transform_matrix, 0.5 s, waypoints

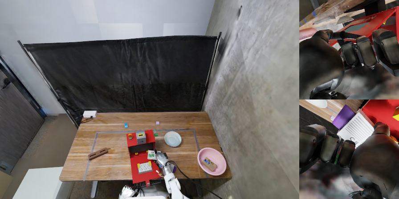R 426 -96 162, 54 32 -78, -84 11 -53, 64, tips -3 -121 247, -4 -201 248, 13 -140 144, 30 -147 140, 45 -146 122. L 223 47 73, 53 -66 -53, 72 3 69, 13, tips -36 147 235, -37 168 234, -17 145 148, 0 151 137, 18 158 128. Camera -85 -9 1340, 71 -4 -71, -5 -100 1
right matrix: 0.084 -0.837 0.540 0.426 -0.940 0.114 0.322 -0.096 -0.331 -0.535 -0.777 0.162; gripper: 0.064; thumb: -0.003 -0.121 0.247; index: -0.004 -0.201 0.248; middle: 0.013 -0.140 0.144; ring: 0.030 -0.147 0.140; little: 0.045 -0.146 0.122
left matrix: 0.442 0.722 0.532 0.223 0.748 0.031 -0.663 0.047 -0.496 0.691 -0.526 0.073; gripper: 0.013; thumb: -0.036 0.147 0.235; index: -0.037 0.168 0.234; middle: -0.017 0.145 0.148; ring: 0.000 0.151 0.137; little: 0.018 0.158 0.128

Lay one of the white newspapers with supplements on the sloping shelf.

right matrix: 0.303 -0.723 0.622 0.461 -0.942 -0.128 0.310 -0.005 -0.144 -0.679 -0.719 0.145; gripper: 0.021; index: -0.004 -0.200 0.248
left matrix: 0.437 0.720 0.539 0.226 0.752 0.036 -0.658 0.048 -0.493 0.693 -0.526 0.073; gripper: 0.000
